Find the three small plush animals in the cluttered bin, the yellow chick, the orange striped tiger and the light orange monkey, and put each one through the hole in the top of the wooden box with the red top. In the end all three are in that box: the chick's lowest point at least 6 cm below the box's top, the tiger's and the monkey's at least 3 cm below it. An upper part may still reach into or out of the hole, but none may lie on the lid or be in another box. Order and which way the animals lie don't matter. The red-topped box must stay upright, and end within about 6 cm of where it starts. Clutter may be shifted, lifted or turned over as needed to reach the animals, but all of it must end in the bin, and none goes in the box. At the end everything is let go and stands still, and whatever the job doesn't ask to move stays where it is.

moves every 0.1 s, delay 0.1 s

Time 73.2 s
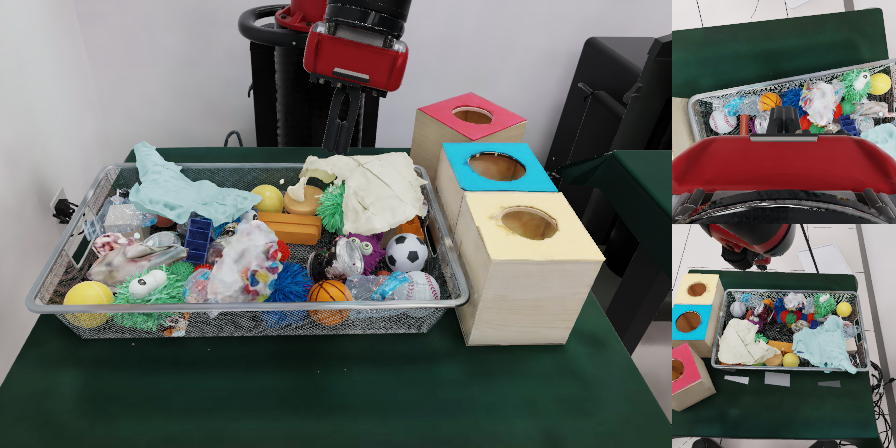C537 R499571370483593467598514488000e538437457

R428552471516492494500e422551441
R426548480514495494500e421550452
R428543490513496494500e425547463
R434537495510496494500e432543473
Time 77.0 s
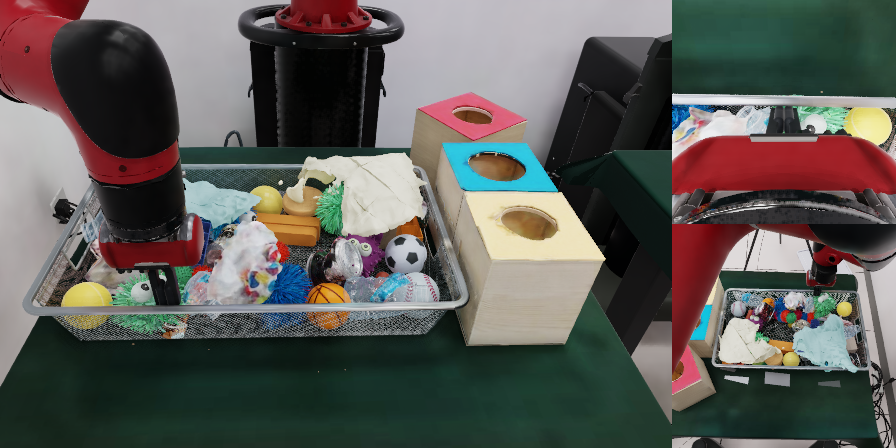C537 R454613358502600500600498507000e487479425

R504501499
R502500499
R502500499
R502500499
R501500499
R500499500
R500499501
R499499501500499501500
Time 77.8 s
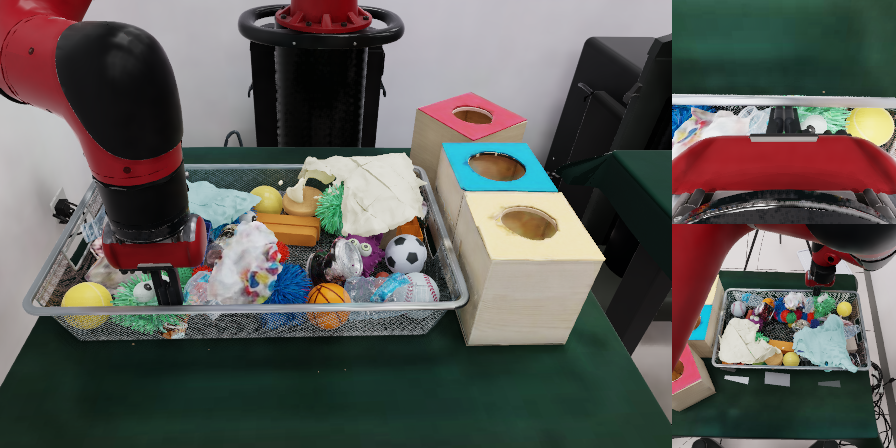C537 R455613358501600500600499507000e488479425

R498498502
R498498502
R498498502500499501500
R497499503
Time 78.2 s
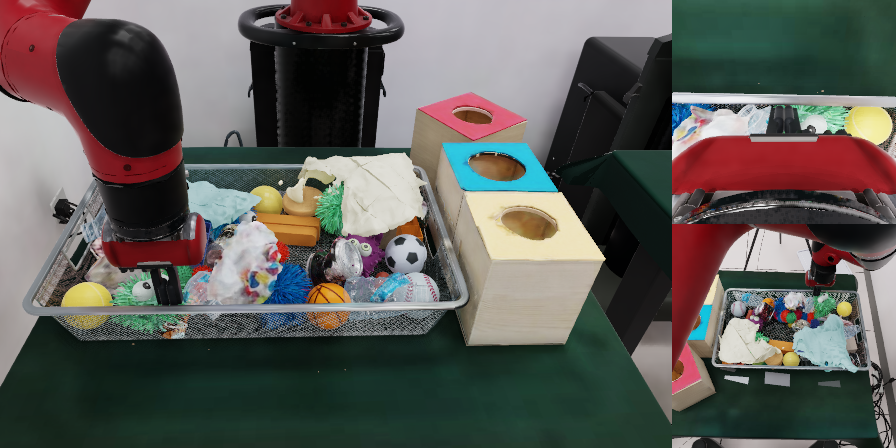C537 R455613359501600500600499508000e488478425

R497499503
R497499503
R497499503
R496499503
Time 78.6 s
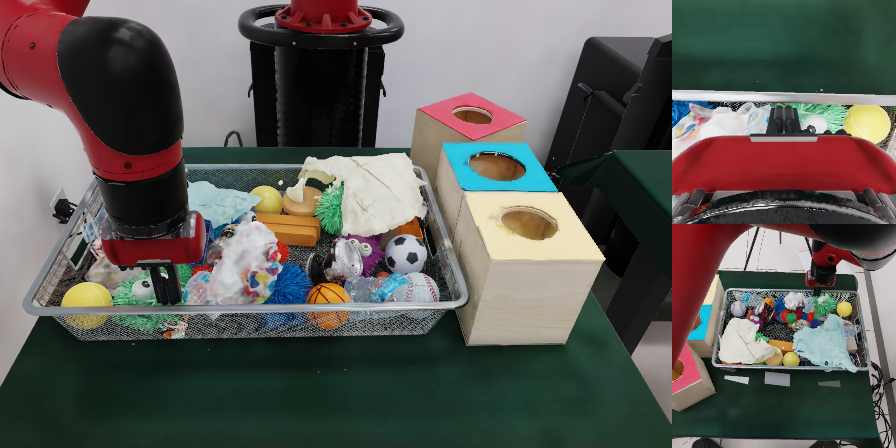C537 R454613359500600500600500509000e488478425

R496499504
R496499503
R496500503
R496500503
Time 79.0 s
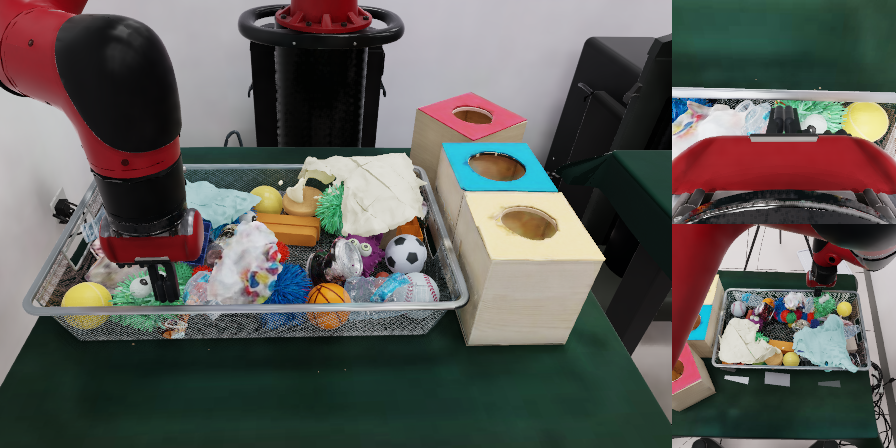C537 R454612360500600500600500509000e487477425

R496499504
R496499504
R496500504
R496500504
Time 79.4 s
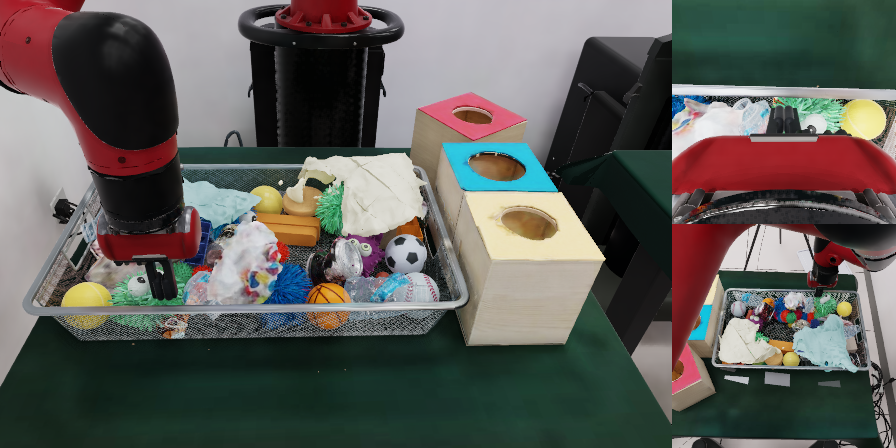C537 R453612360500600500600500509000e487477425

R497500504
R497500504
R497500504
R496500504
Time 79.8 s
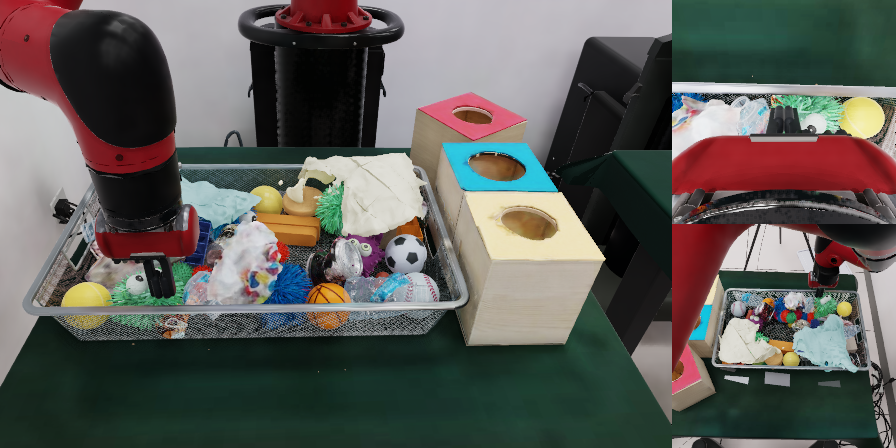C537 R452612361500600500600500509000e486476426

R496500504
R496500504
R496501504
R497501504
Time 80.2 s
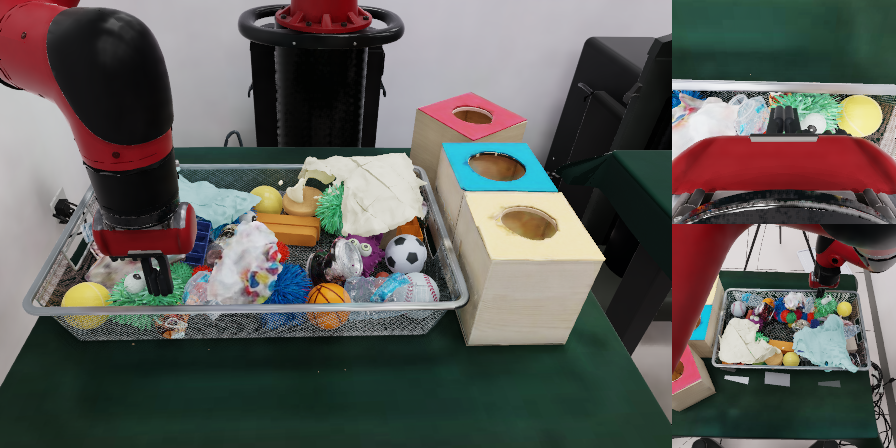C537 R451612361500600499600500509000e486475426

R497501505
R496501505
R496501505
R496501506
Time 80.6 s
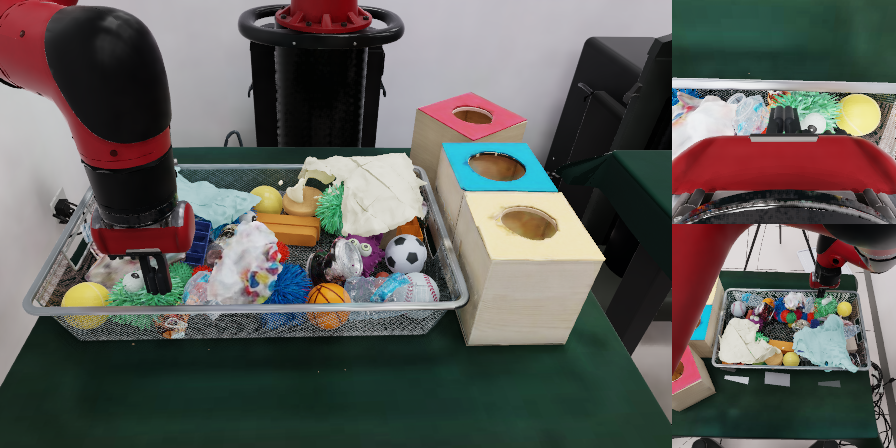C537 R451611362500600499600500509000e485475426

R496501506
R496501506
R500500500
R500500500
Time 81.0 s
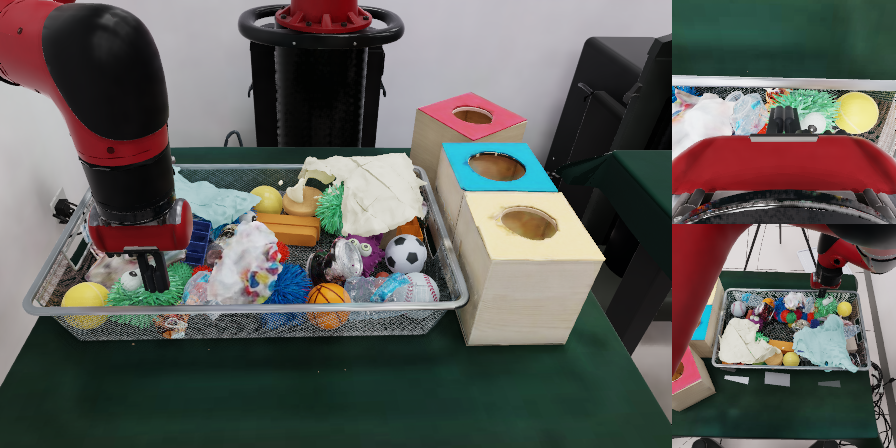C537 R450611362500600499600500508000e485475426

hold
R500501502
R500501502
R501501501
R502501499
R503501498
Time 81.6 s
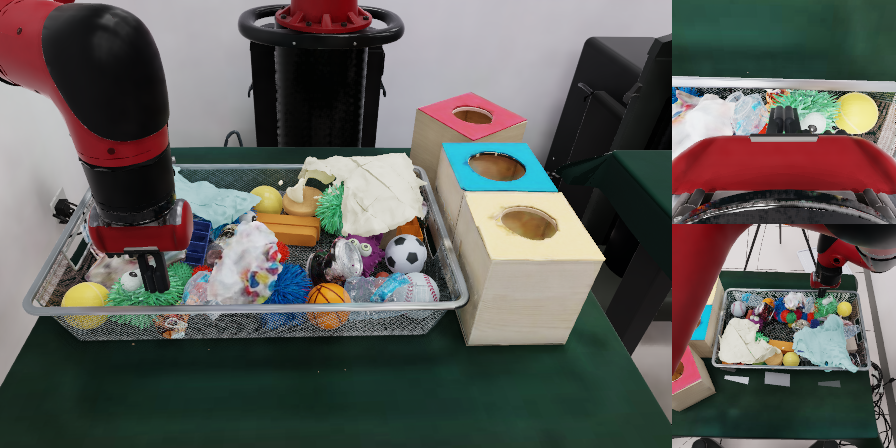C537 R451611362500600500600500509000e485475426

R503501498
R503501498
R503500498
R502500499
